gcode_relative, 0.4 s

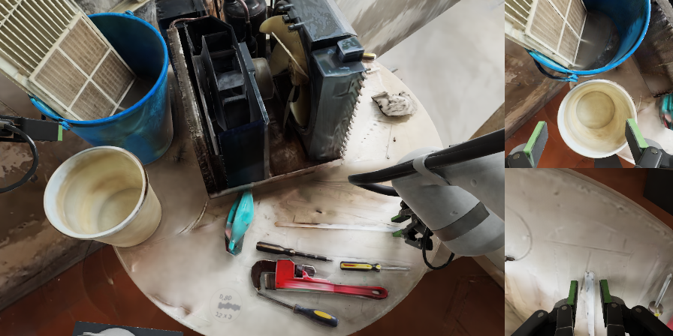R 341 -303 22, 0 24 -97, -100 -3 -1, 30. L 343 363 378, 45 1 -89, -1 -100 -1, 90. Camera 99 -25 837, 41 8 -91, 9 -99 -5

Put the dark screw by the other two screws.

T1 G91 G1 X0.6 Y-0.3 Z-0.3 A0.0 B0.0 C0.0 S30.4
T2 G91 G1 X0.0 Y0.0 Z0.0 A0.0 B0.0 C0.0 S90.8
